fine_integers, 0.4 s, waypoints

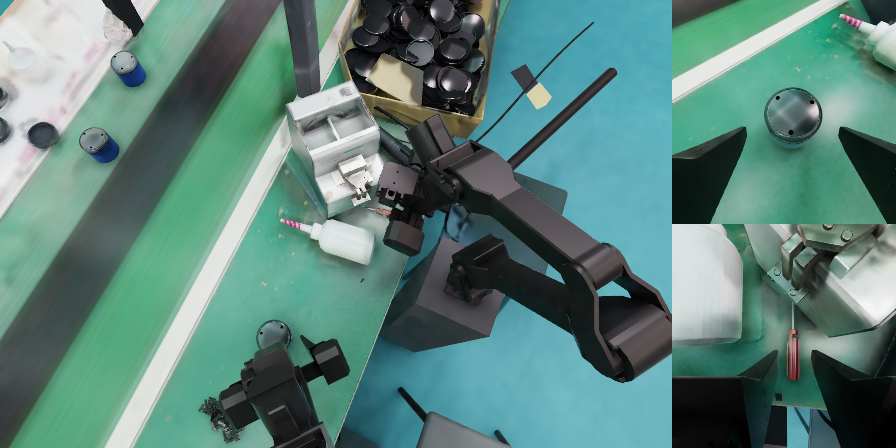R 173 -296 41, 40 5 -91, 11 -99 -1, 30. L 247 20 59, 52 -44 -73, -65 -76 0, 84. Camera 151 1 783, 14 -29 -95, -91 -42 0
17311,-29621,4075,-30365,-1628,-6413,3045,24716,2026,5853,25402,-9288,10003,8382

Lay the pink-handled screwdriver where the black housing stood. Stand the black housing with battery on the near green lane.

17311,-29621,1675,-30442,-1260,-6364,3025,26284,549,3253,25354,-9358,10012,8568
